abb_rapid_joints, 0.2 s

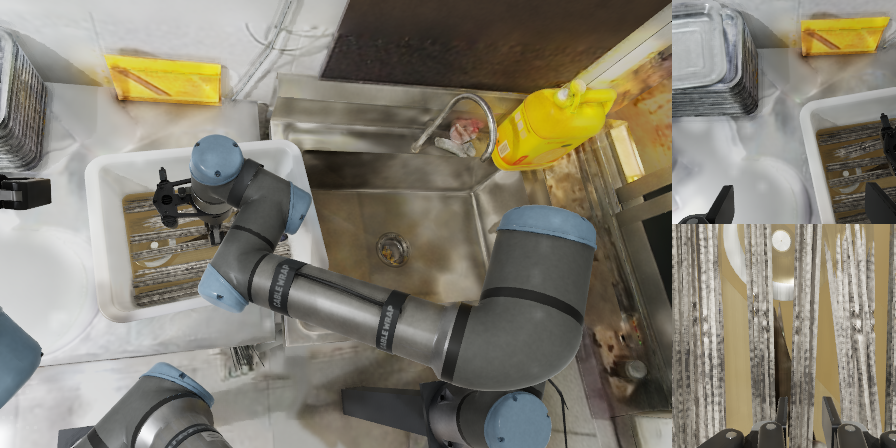R joints -29 -125 -85 -60 90 -37, 449 174 49, 0 0 -100, 99 14 0, 26. L joints -45 -54 -110 -86 71 42, 375 424 416, 47 0 -88, -1 -100 -1, 88. Camera 146 196 955, 30 -30 -91, -10 -95 28
T_ROB_R: MoveAbsJ [-28.9,-124.9,-84.9,-60.0,90.0,-37.3], vmax, fine, tool0;
T_ROB_R: g_MoveTo 26.0;
T_ROB_L: MoveAbsJ [-44.9,-54.1,-109.7,-85.6,71.2,42.1], vmax, fine, tool0;
T_ROB_L: g_MoveTo 87.6;

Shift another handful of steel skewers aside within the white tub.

T_ROB_R: MoveAbsJ [-29.0,-125.3,-85.0,-59.6,90.1,-37.3], vmax, fine, tool0;
T_ROB_R: g_MoveTo 26.8;
